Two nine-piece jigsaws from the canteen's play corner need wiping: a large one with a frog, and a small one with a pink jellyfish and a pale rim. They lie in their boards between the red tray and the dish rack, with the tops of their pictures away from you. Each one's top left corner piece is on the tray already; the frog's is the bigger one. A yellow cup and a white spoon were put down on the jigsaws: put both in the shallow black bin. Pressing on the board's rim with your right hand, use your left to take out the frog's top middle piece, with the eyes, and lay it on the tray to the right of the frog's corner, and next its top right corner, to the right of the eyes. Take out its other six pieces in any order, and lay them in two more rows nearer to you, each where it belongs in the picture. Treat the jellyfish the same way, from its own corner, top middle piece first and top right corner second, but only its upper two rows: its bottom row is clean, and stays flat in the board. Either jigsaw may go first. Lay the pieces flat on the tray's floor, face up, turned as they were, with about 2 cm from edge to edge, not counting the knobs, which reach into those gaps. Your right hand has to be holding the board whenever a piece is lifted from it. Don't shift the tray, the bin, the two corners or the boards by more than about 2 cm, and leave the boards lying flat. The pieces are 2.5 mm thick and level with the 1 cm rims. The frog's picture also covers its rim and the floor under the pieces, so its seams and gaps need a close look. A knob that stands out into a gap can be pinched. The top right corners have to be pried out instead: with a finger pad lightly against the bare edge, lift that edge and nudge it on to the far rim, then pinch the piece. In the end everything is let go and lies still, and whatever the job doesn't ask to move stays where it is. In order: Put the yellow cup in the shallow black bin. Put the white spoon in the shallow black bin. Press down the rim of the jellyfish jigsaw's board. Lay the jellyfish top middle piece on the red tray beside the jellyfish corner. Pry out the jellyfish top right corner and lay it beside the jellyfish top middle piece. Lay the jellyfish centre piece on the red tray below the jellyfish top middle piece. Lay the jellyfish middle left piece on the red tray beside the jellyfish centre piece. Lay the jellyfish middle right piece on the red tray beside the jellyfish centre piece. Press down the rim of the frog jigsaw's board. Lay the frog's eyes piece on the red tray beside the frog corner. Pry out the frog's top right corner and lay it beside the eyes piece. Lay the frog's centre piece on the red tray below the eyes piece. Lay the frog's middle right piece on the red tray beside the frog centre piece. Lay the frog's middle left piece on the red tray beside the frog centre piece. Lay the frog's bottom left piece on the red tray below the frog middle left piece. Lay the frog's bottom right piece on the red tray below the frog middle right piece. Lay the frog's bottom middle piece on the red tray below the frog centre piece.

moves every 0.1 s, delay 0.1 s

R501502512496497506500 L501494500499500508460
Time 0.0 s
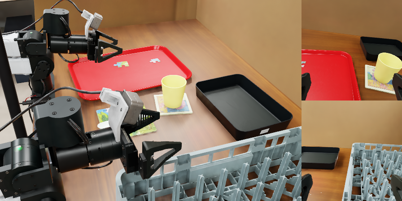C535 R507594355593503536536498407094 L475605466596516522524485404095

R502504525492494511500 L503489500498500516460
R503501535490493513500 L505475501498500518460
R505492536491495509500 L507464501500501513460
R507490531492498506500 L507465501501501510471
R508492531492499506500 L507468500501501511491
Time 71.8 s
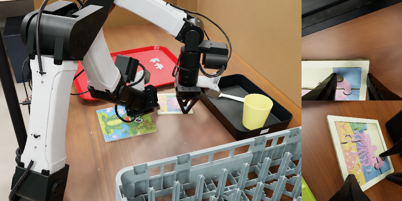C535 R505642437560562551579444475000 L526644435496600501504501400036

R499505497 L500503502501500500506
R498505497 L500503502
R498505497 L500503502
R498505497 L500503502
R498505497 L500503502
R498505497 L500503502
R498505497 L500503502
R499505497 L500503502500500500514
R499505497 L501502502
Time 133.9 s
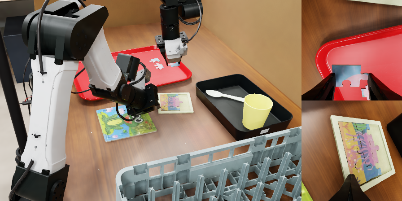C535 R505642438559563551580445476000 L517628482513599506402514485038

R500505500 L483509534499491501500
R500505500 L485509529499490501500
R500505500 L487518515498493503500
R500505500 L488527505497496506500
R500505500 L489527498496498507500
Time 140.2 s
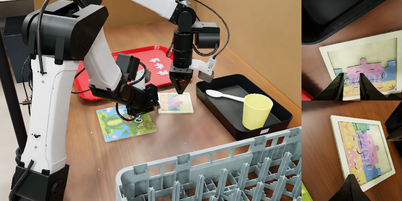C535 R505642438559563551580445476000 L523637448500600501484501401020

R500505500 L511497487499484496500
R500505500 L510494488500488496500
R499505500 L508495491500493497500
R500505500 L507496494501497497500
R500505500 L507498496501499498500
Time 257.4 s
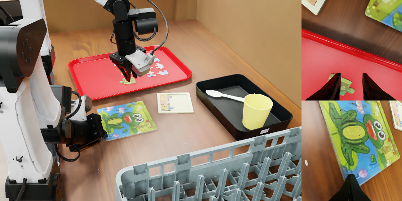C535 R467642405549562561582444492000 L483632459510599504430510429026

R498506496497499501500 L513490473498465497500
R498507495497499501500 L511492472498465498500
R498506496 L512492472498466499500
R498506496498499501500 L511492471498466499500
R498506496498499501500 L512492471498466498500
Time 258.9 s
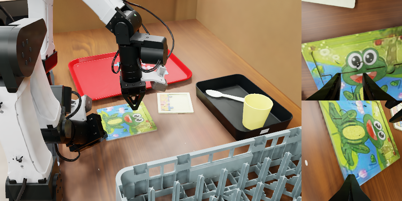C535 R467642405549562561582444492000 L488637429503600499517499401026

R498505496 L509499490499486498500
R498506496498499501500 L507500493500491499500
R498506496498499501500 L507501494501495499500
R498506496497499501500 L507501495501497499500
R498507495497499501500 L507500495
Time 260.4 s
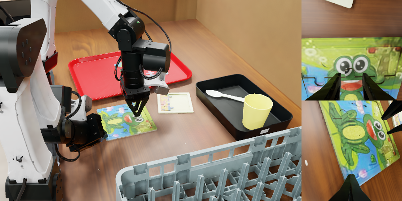C535 R467642405549562561582444492000 L489640425502600498531497405026

R498505496
R498506496498499501500
R498506496498499501500
R498506496497499501500
R498507495497499501500
R498506496 L499503500501500501500
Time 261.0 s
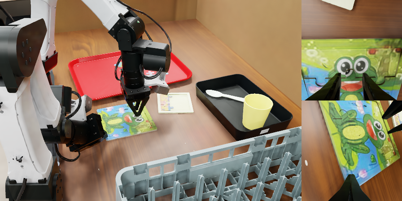C535 R467642405549562561582444492000 L489640426502600499531498405026

R498506496498499501500 L498506499501501502500
R498506496498499501500 L497509500501500503500
R498506496497499501500 L496509501501500504500
R498507495497499501500 L498506501
R498506496498499501500 L498505501
R498506496498499501500 L497506502501500502500
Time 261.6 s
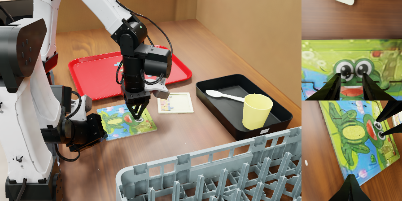C535 R467642405549562561582444492000 L488643426499600500530501405026

R498506496497499501500 L495508502501500503500
R498506495497499501500 L495508502501500503500
R498506496 L496504501
R498506496498499501500 L497503501
R498506496498499501500 L497504501
R498506496497499501500 L497503501
R498506495497499501500 L496503501
R498506496 L497503501
R498505496 L497503501
R498506496498499501500 L497503501
R498506496 L497503501
R498506496497499501500 L497503501
R498507495497499501500 L497503501
R498505496 L497503501
R498506496498499501500 L497503501500500502482
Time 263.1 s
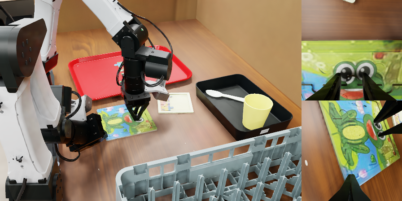C535 R467642405549562561582444492000 L488644426498600501530502405026

R498506496498499501500 L497503501500500502482
R498506496497499501500 L496503502501500502493
R498506495497499501500 L496503503
R498505496 L496503502
R498506496498499501500 L496503502
R498506496498499501500 L501490501499500497500
R498506496497499501500 L506478499497500492500
R498506495497499501500 L509468498496500489500
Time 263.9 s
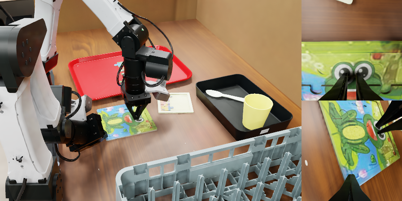C535 R467642405549562561582444492000 L489644425498600500530501405012

R498506496 L511459497495500486500
R498506496498499501500 L510460497495500487500
R498506496498499501500 L507466497495500489500
R498506496497499501500 L504476498497500492500
R498507495497499501500 L502482499497500494500
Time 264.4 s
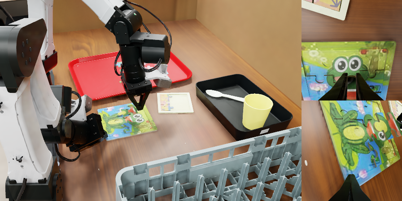C535 R467642405549562561582444492000 L492634424510599497530494405012

R498506496498498501500 L500487499498500496500
R498506496498499501500 L500488500498500496500
R498507495497499501500 L500488500498500496500
R498507495497499501500 L500488499498500496500
R498506496497499501500 L500490500498500497500
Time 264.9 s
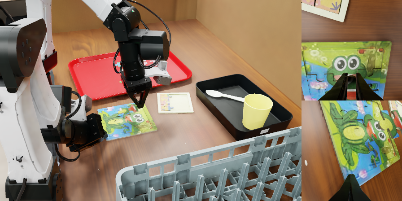C535 R467642405549562561582444492000 L492632424513599496530492405012

R498506496497499501500 L499496500
R498506496498499501500
R498506496498499501500
R498506496498499501500
R498506495497499501500
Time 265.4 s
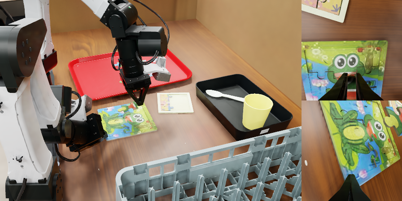C535 R467642405549562561582444492000 L492631425514599495530491405012

R498507495497499501500
R498506496498499501500 L497496513501500500500
R498506496498499501500 L493493527502501501500
R498506496497499501500 L490492538503501501500
R498507495497499501500 L488494542503502501500
R498506496498499501500 L486497542504503502500
R498506496498499501500 L489499530503504502500
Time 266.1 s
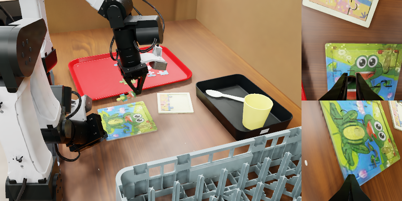C535 R467642405549562561582444492000 L489628438515599498533493406012

R498506496497498501500 L489501530503505502500
R498506495497499501500 L488501535503505502500
R498506496498499501500 L486501541503504503500
R498506496498499501500 L489501529502504502500
R498506496497499501500 L489501529502505502500
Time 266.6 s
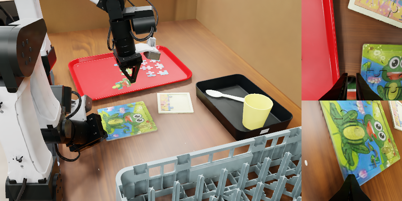C535 R467642405549562561582444492000 L485627453513599501533497406012

R498506495497499501500 L487502533502505503500
R498506496498499501500 L486501540502504503500
R498506496498499501500 L488501528502505502500
R498506496498499501500 L488501527502506502500
R498506495497499501500 L487501531502506502500
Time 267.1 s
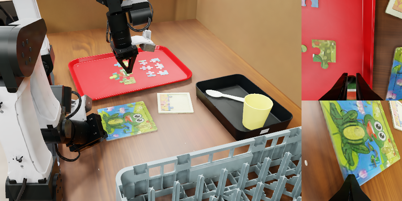C535 R467642405549562561582444492000 L481627466513599504533500406012

R498507495497499501500 L485502539502505503500
R498506496498499501500 L489502527501505503500
R498506496498499501500 L489505526501506503500
R498506496497498501500 L489509530501505503500
R498507495497499501500 L487512538501504503500
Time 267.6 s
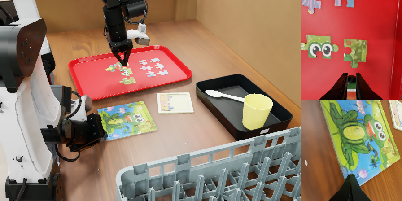C535 R467642405549562561582444492000 L477627479512599507533503406012

R498506496498499501500 L491513529500505503500
R498506496498499501500 L491517524500506504500
R498506496497499501500 L493519522501506503500
R498507495497499501500 L493518516500504503500
R498506496498499501500 L492522505497504506500
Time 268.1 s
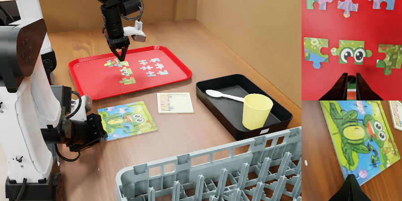C535 R467642405549562561582444492000 L473631493512599510531506405012

R498506496498499501500 L493523499495503508500
R498506496497499501500 L492524497494502509500
R498507495497499501500 L493521497495501508500
R498506496498499501500 L494517498496501506500
R498506496498499501500 L494515498496501506500
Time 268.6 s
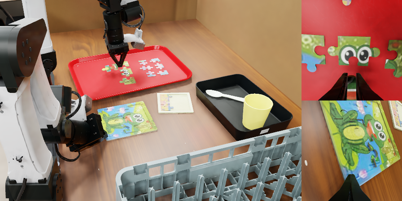C535 R467642405549562561582444492000 L472637492506600506529504405012

R498506496497499501500 L494515498496501506500
R498506495497499501500 L494516497496501506500
R498505496498499501500 L495512498497501504500
R498505496498499501500 L495511499497501504500
R498506496498499501500 L495511498497501504500
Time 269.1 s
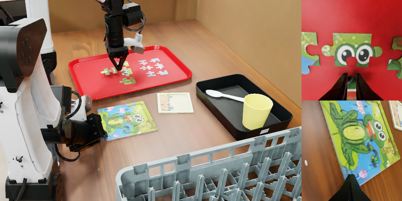C535 R467642405549562561582444492000 L470640491502600504529503404012

R498506496498499501500 L496511499497501504500
R498506496497499501500 L496509499497501503500
R498507495497499501500 L497508499498501503500
R498506496498499501500 L497507499498501503500
R498506496498499501500 L497507499498500503500
R498506496497499501500 L497507499498501503500
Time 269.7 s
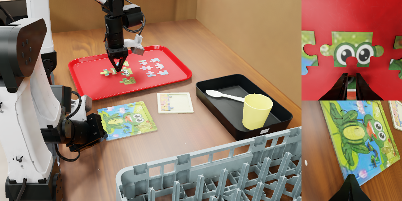C535 R467642405549562561582444492000 L470641491500600503529502404012

R498506495497499501500 L498505500
R498506496498499501500 L499502500
R498506496498499501500
R498506496498499501500
R498506495497499501500
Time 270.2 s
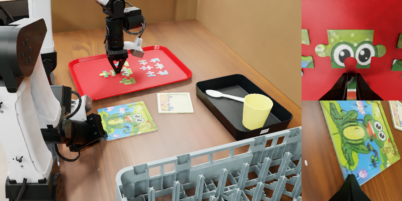C535 R467642405549562561582444492000 L469643491498600501528501404012

R498507495497499501500 L501500501
R498506496498499501500 L502499501
R498506496498499501500 L502499501
R498506496497499501500 L502499501
R498507495497499501500 L502499502
R498505496498499501500 L502499501
R498506496498499501500 L502499501
R498506496498499501500
R498506496497499501500
R498507495497499501500
R498506496498499501500
R498506496498499501500 L499502500
R498506496497499501500 L498504499499499501500
R498507495497499501500 L498505498
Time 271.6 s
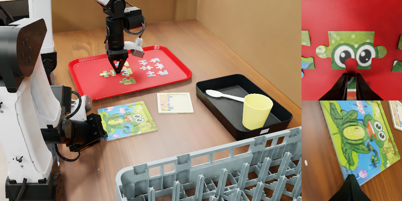C535 R467642405549562561582444492000 L469643491498600501528502404012

R498506496498499501500 L497505498498499502500
R498506496498499501500 L498503499499500501513
R498506496497499501500 L499502499499500501513
R498507495497499501500 L498502498499500501507
R498505496498499501500 L498502498
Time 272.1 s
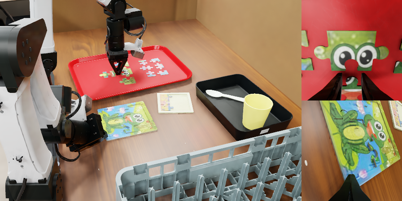C535 R467642405549562561582444492000 L469644491497600500528501404024

R498506496498499501500 L499502499
R498506496498499501500 L498502498
R498506496497499501500 L503490502503500496500
R498507495497499501500 L508477505506500491500
R498505496498499501500 L510466507508500488500
R498506496498499501500 L512460508510500486500
R498506496498498501500 L509466506508500488500
R498506496497499501500 L506472504507500490500
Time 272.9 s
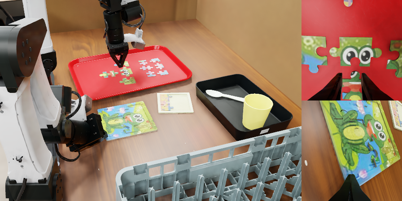C535 R467642405549562561582444492000 L472634493508599508528506404024

R498507495497498501500 L505481493505508494500
R498506496498499501500 L505487483504516497500
R498506496497499501500 L505493469503523499500
R498507495497499501500 L505497458502526501500
R498506496498498501500 L504498453501527501500
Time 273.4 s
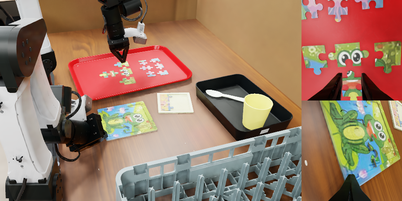C535 R467642405549562561582444492000 L475630486514599510511509401024

R498506496498499501500 L504497453502526501500
R498507495497499501500 L503497454502526501500
R498507495497499501500 L503497455502526501500
R498506496497499501500 L502498456502526501500
R498506496498499501500 L501498456502526501500
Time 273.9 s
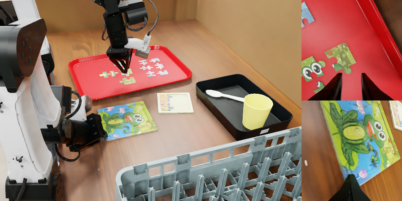C535 R467642405549562561582444492000 L479630467514599506475509404024

R498506496498499501500 L501498456502525501500
R498506496497499501500 L502498456503525501500
R498506495497499501500 L503498457503525501500
R498506496498499501500 L505497459503525501500
R498506496498499501500 L508496460503525500500
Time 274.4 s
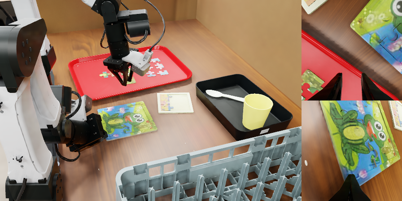C535 R467642405549562561582444492000 L480631448512599502443508418024

R498506496498499501500 L511495459503525500500
R498507495497499501500 L511497458503526500500
R498507495497498501500 L510499459502526500500
R498506496497499501500 L508504463502524500500
R498506496497499501500 L507507468502521499500
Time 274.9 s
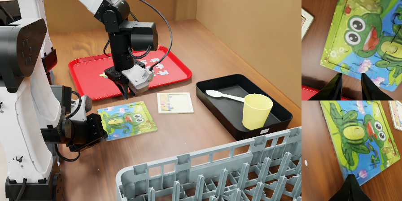C535 R467642405549562561582444492000 L483632433510599500421508440024

R498506496498499501500 L505508473502517499500
R498506496498499501500 L506504480501513498500
R498506496497499501500 L508503483501514498500
R498506495497499501500 L508503485500515498500
R498506496498498501500 L507503485500516498500
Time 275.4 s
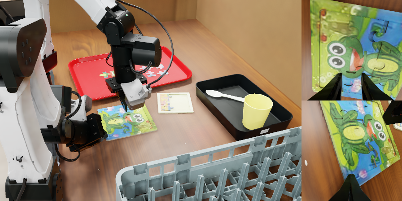C535 R467642405549562561582444492000 L483636424507600500410506457024

R498506496498499501500 L505501488500513498500
R498506496497498501500 L504501490500509499500
R498507495497498501500 L503502493500506500500
R498506496497499501500 L501504495500504500500
R498506496497499501500 L500504495500503501500
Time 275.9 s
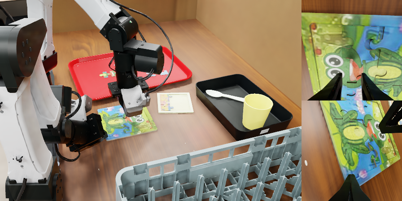C535 R467642405549562561582444492000 L484639422505600501405505468024

R498506496498499501500 L500504495
R498506496498499501500 L501502495
R498506496498499501500 L502499495
R498506495497499501500 L502498495
R498507495497499501500 L502498495
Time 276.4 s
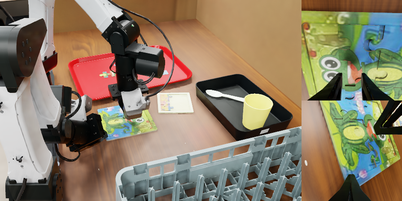C535 R467642405549562561582444492000 L483641423503600501405503468024

R498506496498499501500 L502498495
R498506496498499501500 L502498495
R498506496497499501500 L501498495
R498507495497499501500 L501498496
R498506496498499501500 L501498498
R498506496498499501500 L501498499
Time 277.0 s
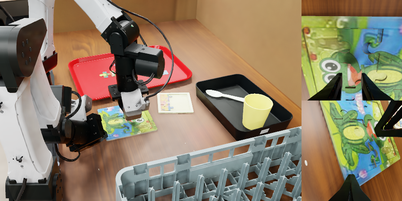C535 R467642405549562561582444492000 L483641422504600501405504470024

R498506496497499501500 L501498499
R498507495497499501500 L501498499
R498505496498499501500 L501498499
R498506496498499501500 L501498499
R498506496498498501500 L501498499
R498506496497499501500 L501498499
R498507495497499501500
R498506496498499501500
R498506496498498501500 L501499499
R498506496497499501500 L501500499500501500500
R498507495497499501500 L499503500501501501500
R498506496498499501500 L498506500
R498506496498499501500 L496509502502501503500
R498506496497498501500 L495512503502501504500
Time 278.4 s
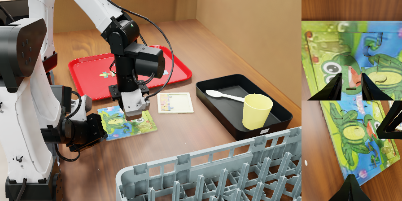C535 R467642405549562561582444492000 L484640421505600500405505470024

R498507495497499501500 L493514504503501505500
R498506496497499501500 L492516504503501506500
R498506496498498501500 L492517504503501506500
R498506496498499501500 L493515504503501506500
R498506496497498501500 L494511503502500504500
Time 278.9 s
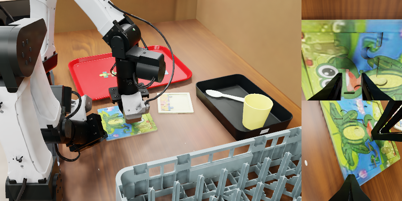C535 R467642405549562561582444492000 L483643421502600501404502471024

R498507495497499501500 L496508503502500503500
R498506496498499501500 L496506503
R498506496498499501500 L496506503
R498506495497498501500 L496506503
R498507495497499501500 L496506503
R498506496497499501500 L496506503
R498506496498499501500 L496506503
R498506496498499501500 L497505502
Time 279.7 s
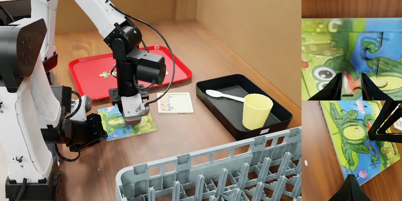C535 R467642405549562561582444492000 L482644421500600502404501471024

R498506496498499501500 L498503502
R498507495497499501500 L499502502
R498507495497499501500 L499502502
R498506496497499501500 L499502501
R498506496498499501500 L499502501
R498506496498499501500 L499502501
R498506496497498501500 L499502501
R498506495497499501500 L499502502
R498506496498499501500 L498502502
R498506496498499501500 L498502502500500501485
R498506496497498501500 L498502502500500501485
R498506495497499501500 L500502502501500500494
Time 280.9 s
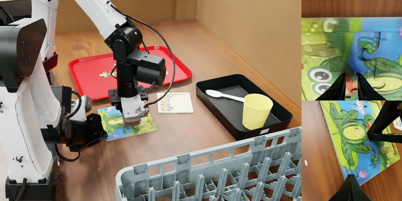C535 R467642405549562561582444492000 L482644421498600502404499471012

R498506496498499501500 L500502502
R498505496498499501500 L500502502
R498506496497499501500 L500502502
R498506496498499501500 L505489500499500495500
R498505496498498501500 L510476498497500490500
R498506496497499501500 L513466496495500487500
R498506496497499501500 L514458495494500484500
R498505496498499501500 L512461495494500486500
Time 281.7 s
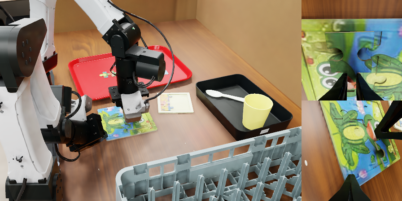C535 R467642405549562561582444492000 L484639421506600500405506471012

R498505496498499501500 L509468496495500488500
R498506496498499501500 L506478498496500492500
R498506496498499501500 L504483498497500493500
R498506496497499501500 L503487499498500495500
R498506495497499501500 L503488499498501495500
